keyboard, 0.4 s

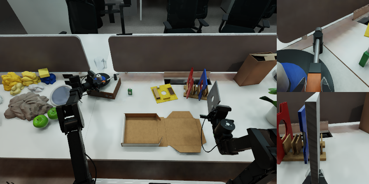R 424 689 473, 22 11 97, 98 1 -22, 6. L -265 702 710, 70 27 66, 69 -2 -73, 16. Camera 819, -1 75 66, 100 2 0

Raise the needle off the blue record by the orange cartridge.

R> x6 L> d1 r8 w1 k3 j3 x13
